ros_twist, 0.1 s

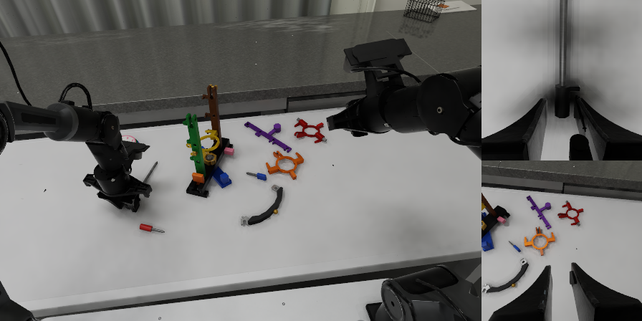R 247 -247 244, 69 10 -71, 16 -99 2, 16. L 307 199 15, 9 -1 -100, -33 -94 -2, 29. Camera -172 -31 582, 72 -4 -70, -9 -99 -4

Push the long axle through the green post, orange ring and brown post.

right_twist: {linear: {x: 0.000, y: 0.000, z: 0.000}, angular: {x: 0.00, y: 0.00, z: 0.00}}
right_gripper: {position: 0.016}
left_twist: {linear: {x: 0.000, y: 0.000, z: 0.000}, angular: {x: 0.00, y: 0.00, z: 0.00}}
left_gripper: {position: 0.024}
